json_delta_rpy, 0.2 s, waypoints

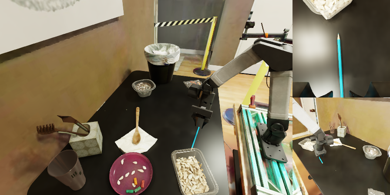R 293 -32 52, 7 46 -89, 98 -17 -1, 31. Camera 343 557 652, 32 -73 -60, -92 -38 -4

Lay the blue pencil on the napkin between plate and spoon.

{"arm": {"position": {"x": -0.9, "y": -8.6, "z": 3.8}, "rotation": {"roll": 1.8, "pitch": -0.4, "yaw": 3.0}, "grip": 0.42}}
